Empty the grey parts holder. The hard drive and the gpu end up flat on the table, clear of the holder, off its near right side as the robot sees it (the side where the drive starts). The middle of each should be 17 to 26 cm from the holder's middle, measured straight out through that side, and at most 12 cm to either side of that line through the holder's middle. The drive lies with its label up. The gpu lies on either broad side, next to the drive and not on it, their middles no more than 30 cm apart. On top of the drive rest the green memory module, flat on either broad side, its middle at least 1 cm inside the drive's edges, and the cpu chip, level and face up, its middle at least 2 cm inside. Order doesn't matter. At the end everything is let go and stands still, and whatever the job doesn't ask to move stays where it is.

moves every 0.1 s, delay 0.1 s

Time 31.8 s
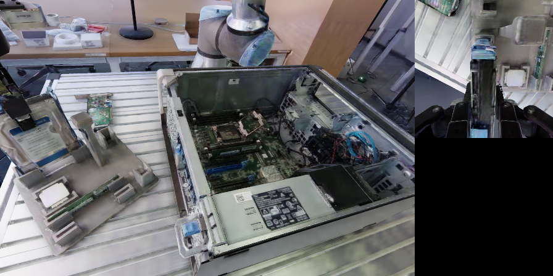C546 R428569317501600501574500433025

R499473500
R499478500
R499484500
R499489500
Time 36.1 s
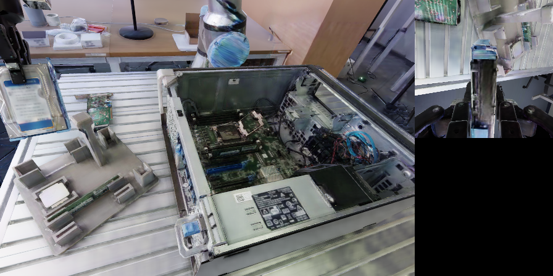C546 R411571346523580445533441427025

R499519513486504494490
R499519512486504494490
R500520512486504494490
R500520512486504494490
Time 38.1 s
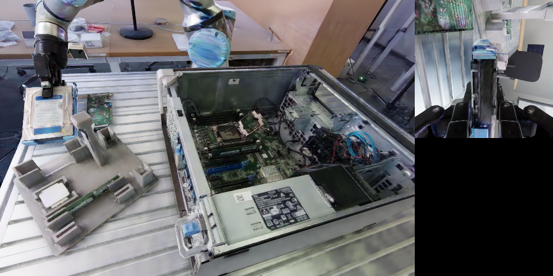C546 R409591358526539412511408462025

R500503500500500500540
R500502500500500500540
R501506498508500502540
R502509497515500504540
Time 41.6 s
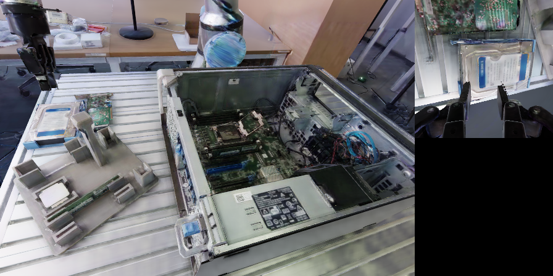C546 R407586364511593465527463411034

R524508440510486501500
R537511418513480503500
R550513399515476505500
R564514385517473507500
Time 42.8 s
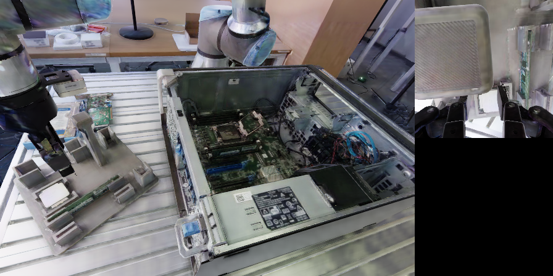C546 R444592305504600497569495428034

R537504468503492505500
R523503481502495503500
R512502490501497502500
R506502495
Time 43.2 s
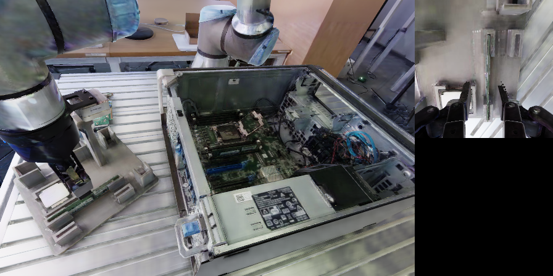C546 R453592297500600500574500433034

R503502498
R501502499
R500502500
hold
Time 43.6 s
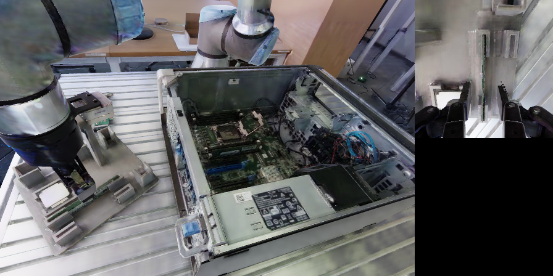C546 R454592297500600500574500433034

hold
hold
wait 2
R500505500500501500490
R500510500500501500490
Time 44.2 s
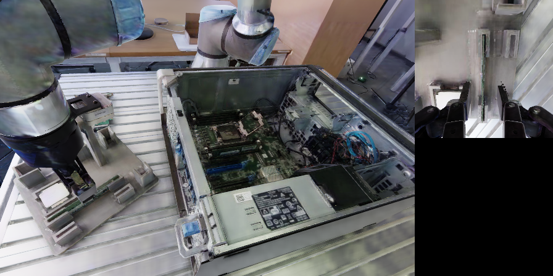C546 R454593297500600500574500433034

R500515500500501500490
R500518500
R500517500
R500515501
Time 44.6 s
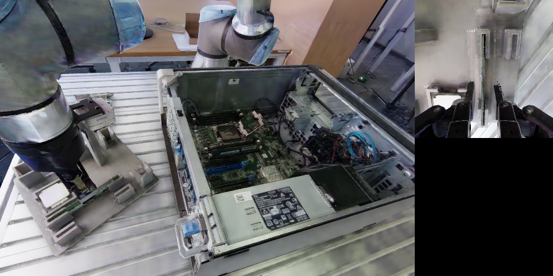C546 R454596296500600500574500433024

R500511501
R500508501
R500505500500500500476
R500504500500500500476
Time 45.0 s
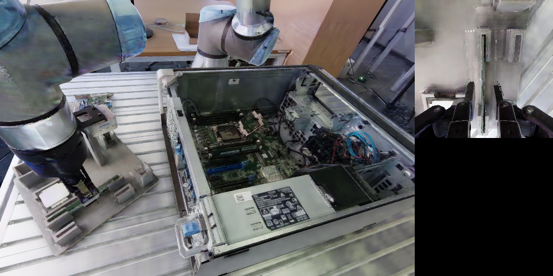C546 R454599297500600500574500433024

R500502500500500500476
hold
R500501500500500500488
hold
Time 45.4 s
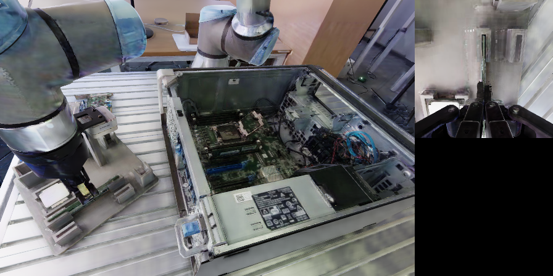C546 R453599297500600500574500433001

R500499500
R500498501
R500492501
R500487501
R500482501
R500478499
R499475498
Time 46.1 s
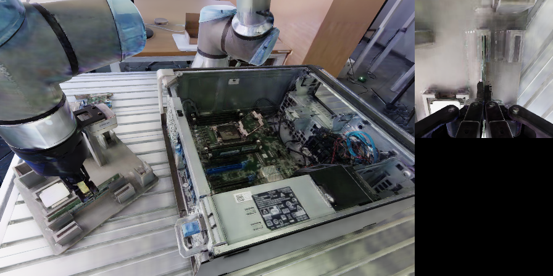C546 R454597297500600500574500433001

R498474497
R498475497
R495476494
R492477491
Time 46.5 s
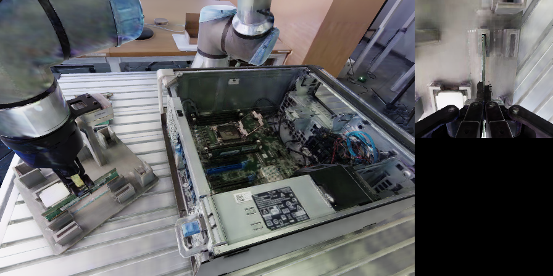C546 R453592297500600500574500433001

R490479489
R489479487
R488480487
R488481487
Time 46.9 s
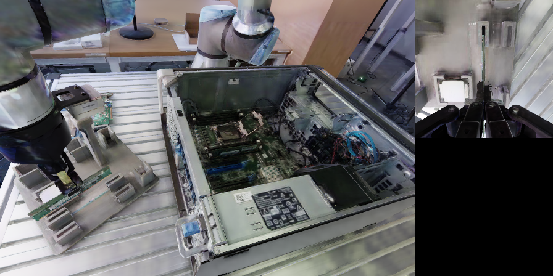C546 R451587294500600500574500433001

R491487490
R494491493
R496494496
R498496498
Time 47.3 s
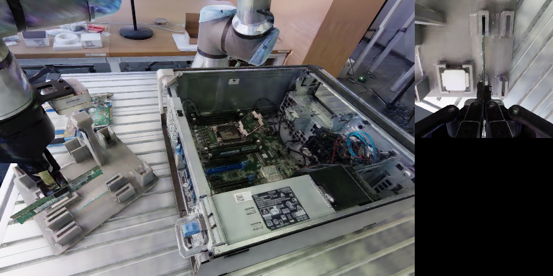C546 R449584292500600500574500433001

R499498499
hold
hold
hold
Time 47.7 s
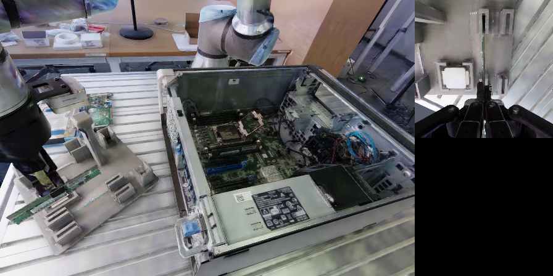C546 R449583291500600500574500433001

hold
R494501505500501499498
R480502517499504497498
R459505537497509494498
R437507560494515492498
R419507583491521490498
R409507603488525489498
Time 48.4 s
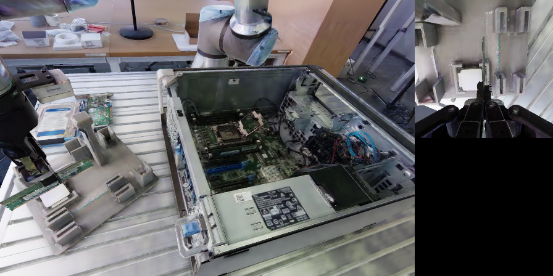C546 R438585301505600497568495427001

R428505585489521491498
R429505595488523492498
R434504601486524493498
R436504608485525493498
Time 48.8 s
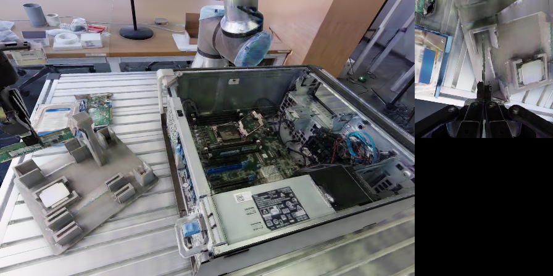C546 R419587324511598486551482416001

R442502608484525494498
R453501596486523496498
R467500574489518498498
R480499549493512499498
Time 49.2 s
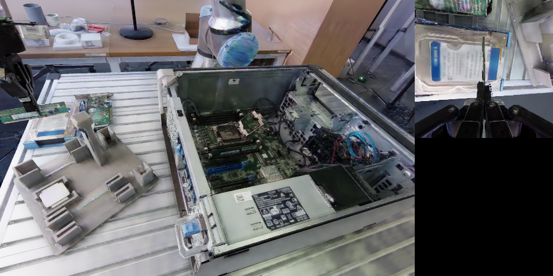C546 R405587349512595472532469410001

R489499529495507500498
R495499515497503500498
R498499507
R499499503
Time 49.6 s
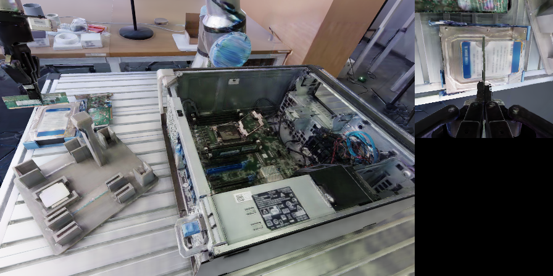C546 R403588356510594468527466410001

hold
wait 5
R504504500494500498498
R507507500488500496498
R510510501482500494498
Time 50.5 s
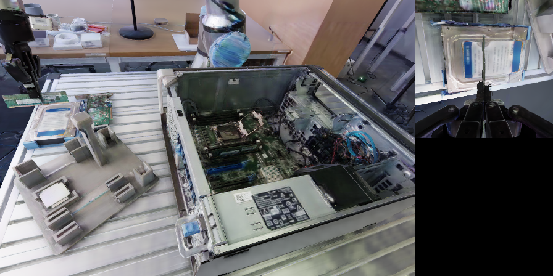C546 R403588356511593465527463411001

R512512502478500493498
R513514502476501492498
R513514502475501492498
R513514502476501492498
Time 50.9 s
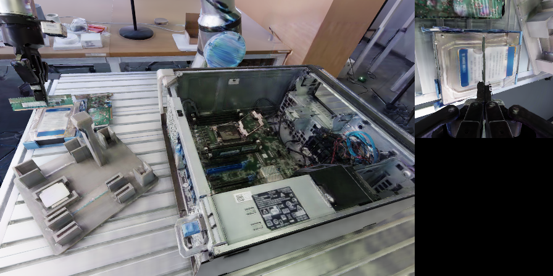C546 R406590357516584448525446419001

R512515502477500492498
R509513502483500494498
R506512502488500496498
R504510501493500498498
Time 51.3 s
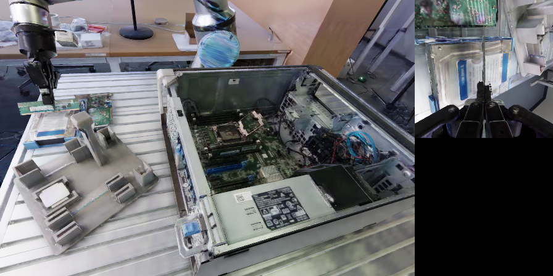C546 R409593357520573435521432430001

R502508501496500499498
R502506500498500499514
R501505500499500499510
R501504500500500499510
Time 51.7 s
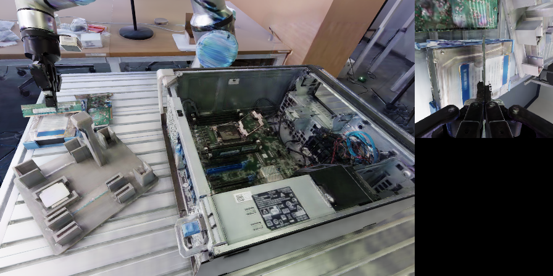C546 R409595357520571432521429432001

R500503500500500499510
R499502505
R497501510
R495500515
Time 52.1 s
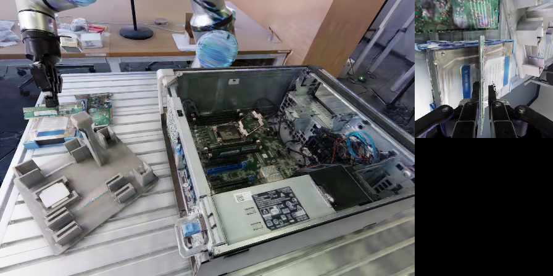C546 R409595358521571432520429432011

R494498517
R495498514
R496493511502500501500
R497489508504500502500
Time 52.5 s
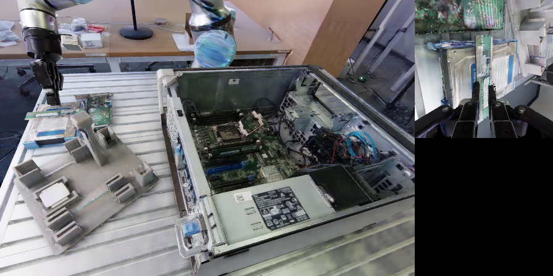C546 R408595361521571432520429432011

R498484505510500504515
R499482503517500506515
R500480500522500507527
R499479499526500509527
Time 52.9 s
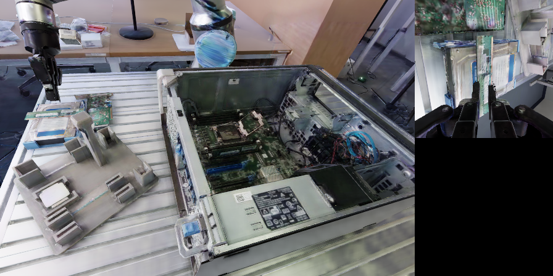C546 R408592362519577439522437426022

R499479499528500509527
R499478498529501510523
R499482499522501508514
R499487499515501506511
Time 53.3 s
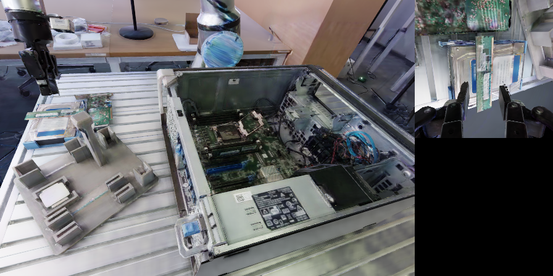C546 R408588362513590459526457414047

R499491499508500504500
R499495499504500502500
R499496499
R499497499
